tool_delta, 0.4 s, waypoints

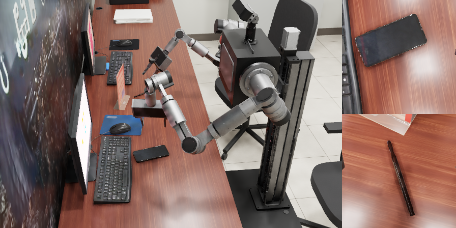R -141 1157 2079, -62 75 -23, -36 -1 93, 92. L -75 1061 1472, 3 90 43, 100 0 -7, 92. Camera 1272, 0 56 83, 100 0 0

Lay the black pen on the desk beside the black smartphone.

R447510558513463476500 L500500500
